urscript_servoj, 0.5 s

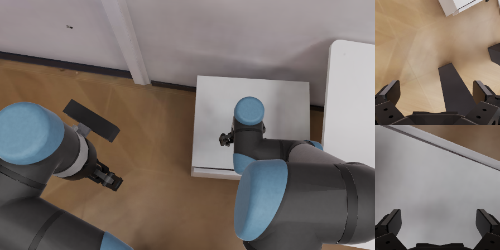R joints -174 -29 100 -157 -94 160, 568 -70 -168, -6 -8 -100, -44 90 -4, 85. L joints -198 -107 124 -106 -93 5, 365 263 288, -4 -5 -100, -38 -92 6, 85. Camera 320 69 989, 23 4 -97, 16 -99 0
servoj([-3.0353, -0.5039, 1.7419, -2.7382, -1.6432, 2.7944]) # right
rq_move(1) # right
servoj([-3.4480, -1.8612, 2.1714, -1.8550, -1.6243, 0.0878]) # left
rq_move(0) # left

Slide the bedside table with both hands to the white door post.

servoj([-3.0400, -0.4743, 1.6648, -2.6685, -1.6718, 2.6803]) # right
servoj([-3.4167, -1.7870, 2.2042, -1.9520, -1.6455, 0.0012]) # left
